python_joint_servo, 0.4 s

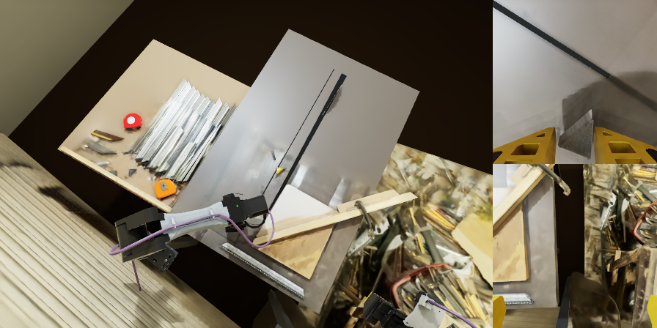R joints -12 77 97 -84 -5 -12, 273 -350 301, 44 0 -90, 3 -100 1, 93. L joints -39 107 69 -51 1 14, 253 103 28, -1 -1 -100, -80 -60 1, 21. Camera 225 40 1017, 21 14 -97, 55 -83 0
right.servo_j([-0.205, 1.349, 1.691, -1.467, -0.093, -0.214])
right.gripper.move(0.093)
left.servo_j([-0.682, 1.872, 1.201, -0.898, 0.010, 0.250])
left.gripper.move(0.021)

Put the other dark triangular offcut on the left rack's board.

left.servo_j([-0.682, 1.814, 1.186, -0.867, -0.001, 0.243])
left.gripper.move(0.019)
